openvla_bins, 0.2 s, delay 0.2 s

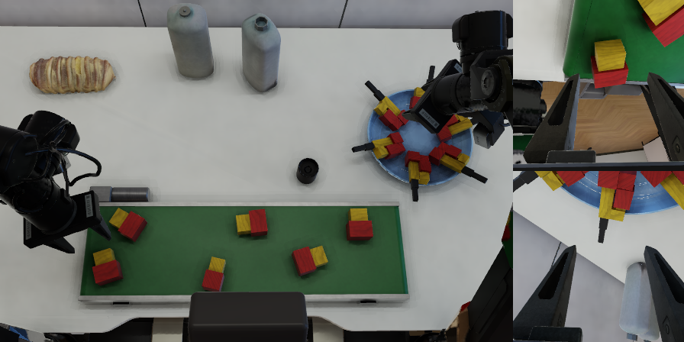R 270 -117 839, -22 -3 97, -62 78 -11, 56. L -259 106 767, 21 53 82, 94 -34 -2, 58. Camera 865, 2 -35 -94

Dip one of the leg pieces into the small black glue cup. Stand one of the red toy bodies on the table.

128 127 136 123 129 129 144 128 128 128 127 127 128 152
